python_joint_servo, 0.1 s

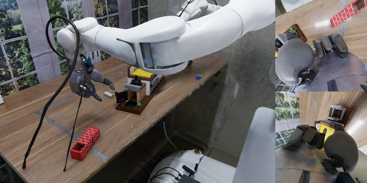R joints -19 -55 -41 -124 -55 38 43, 494 -82 169, 48 -30 -82, -56 -83 -3, 30, tips -70 -140 229, -67 -179 229, -38 -144 129, -10 -143 128, 2 -156 117. L joints 11 69 48 -92 -3 19 -65, 479 333 133, -63 -34 -70, 63 30 -72, 67, tips -74 125 224, -74 207 224, -30 148 125, -9 148 127, 6 160 114. Camera -58 863 550, 51 -71 -48, -81 -58 0
right.servo_j([-0.332, -0.967, -0.715, -2.162, -0.955, 0.666, 0.750])
right.gripper.move(0.030)
right.move_thumb(-0.070, -0.140, 0.229)
right.move_index(-0.067, -0.179, 0.229)
right.move_middle(-0.038, -0.144, 0.129)
right.move_ring(-0.010, -0.143, 0.128)
right.move_little(0.002, -0.156, 0.117)
left.servo_j([0.194, 1.206, 0.844, -1.608, -0.044, 0.330, -1.132])
left.gripper.move(0.067)
left.move_thumb(-0.074, 0.125, 0.224)
left.move_index(-0.074, 0.207, 0.224)
left.move_middle(-0.030, 0.148, 0.125)
left.move_ring(-0.009, 0.148, 0.127)
left.move_little(0.006, 0.160, 0.114)

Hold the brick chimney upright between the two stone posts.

right.servo_j([-0.370, -1.037, -0.680, -2.156, -0.969, 0.660, 0.694])
right.gripper.move(0.033)
left.servo_j([0.176, 1.215, 0.864, -1.641, 0.027, 0.314, -1.151])
left.gripper.move(0.066)
